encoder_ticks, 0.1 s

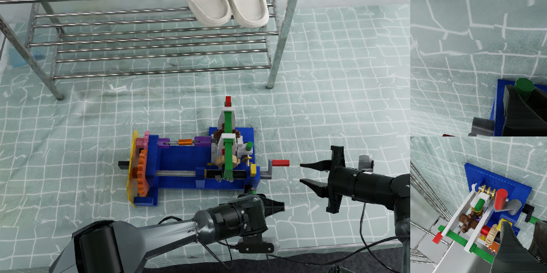R joints -26 67 -34 56 65 31, 240 -240 152, 44 60 -66, -87 9 -49, 29. L joints -71 112 -88 20 52 96, 194 -121 75, 33 -19 -92, 7 98 -17, 15. Camera -8 -1 899, 43 -1 -90, -5 -100 -1
1750,2810,1661,2685,2792,2400,29,1243,3328,1051,2280,2645,3137,15

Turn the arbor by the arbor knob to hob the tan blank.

1750,2810,1661,2685,2792,2400,30,1254,3316,1075,2281,2660,3134,0
